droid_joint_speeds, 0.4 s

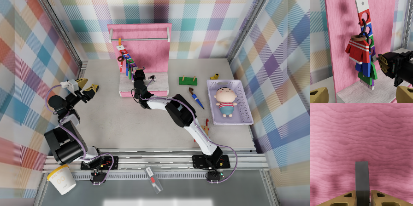R joints 49 142 101 46 49 83, 516 87 179, 100 -1 5, 5 -7 -100, 10. L joints 32 80 33 65 71 -16, 345 333 278, 76 -64 9, -65 -76 1, 57. Camera -161 1 954, 50 0 -87, -1 -100 -1

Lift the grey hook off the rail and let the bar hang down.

[0.00, 0.00, 0.00, 0.00, 0.00, 0.00, 0.94, 0.00, 0.00, 0.00, 0.00, 0.00, 0.00, 0.39]
